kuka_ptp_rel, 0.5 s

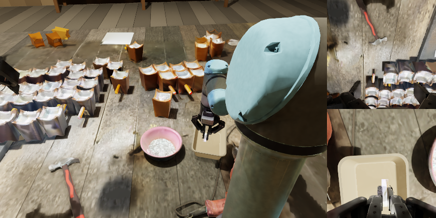R joints 81 -83 121 -129 -91 16, 473 -249 81, 0 0 -100, 41 91 0, 11. L joints 72 -126 112 -102 -83 -15, 375 357 415, 45 -1 -89, 1 100 0, 87. Camera -122 3 713, 78 -10 -62, -13 -99 0

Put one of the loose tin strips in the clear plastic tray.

R: PTP_REL {A1 0.12, A2 2.04, A3 1.28, A4 -3.32, A5 0.00, A6 0.03}
R: GRIP(0.0)
